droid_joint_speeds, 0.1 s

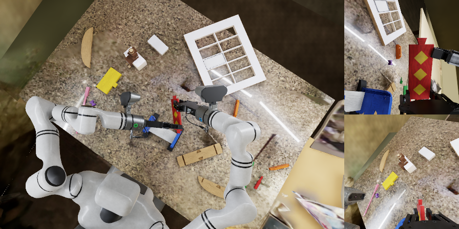R joints 85 68 -116 -46 -63 -87 180, 434 -11 274, 7 63 -77, 59 -65 -48, 22. L joints -46 -78 100 122 104 60 87, 351 -42 237, 36 -78 -51, 14 -50 86, 48. Camera 292 -54 1163, 10 5 -99, 48 -88 1

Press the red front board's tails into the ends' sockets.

[-0.01, 0.04, -0.01, -0.04, -0.02, 0.06, 0.03, 0.66, 0.00, 0.00, 0.00, 0.00, 0.00, 0.00, 0.00, 0.96]
